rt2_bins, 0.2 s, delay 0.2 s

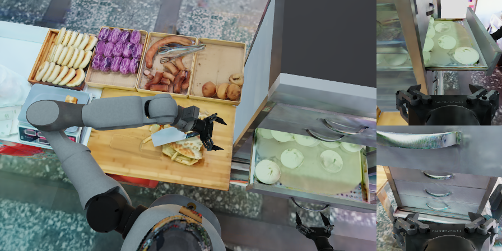R 305 -459 165, 75 31 -58, 39 -92 1, 102. L 400 -7 365, 21 -77 -61, -96 -27 0, 101. Camera 95 13 1254, 31 14 -94, 42 -91 0

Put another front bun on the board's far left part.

0 128 128 128 128 128 128 0 123 104 126 131 130 117 0
